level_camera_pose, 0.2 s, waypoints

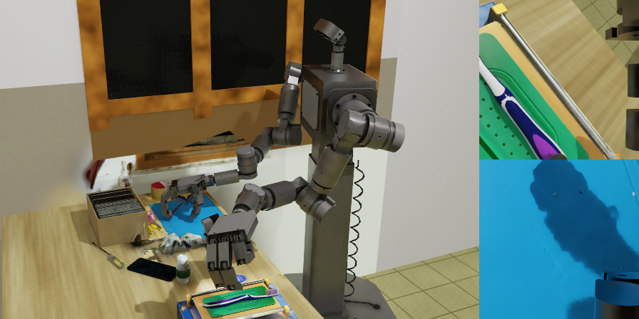R -208 860 1772, -3 95 -32, 89 -12 -44, 67, tips -59 -54 144, -78 -132 143, -53 -149 141, -6 -90 63. L -29 691 1081, 1 99 -11, 18 -11 -98, 36, tips -57 86 125, -61 126 120, -39 153 127, -11 105 33. Camera 889, 0 34 94, 100 0 0
R448715693497595468589488456067t500500500i500500500m500500500r500500500 L493673520501599489518489402036t500500500i500500500m500500500r500500500

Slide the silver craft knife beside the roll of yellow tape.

R448715694498595468589487456070i500501500 L493673520502599489518489402037i500499500m500499500
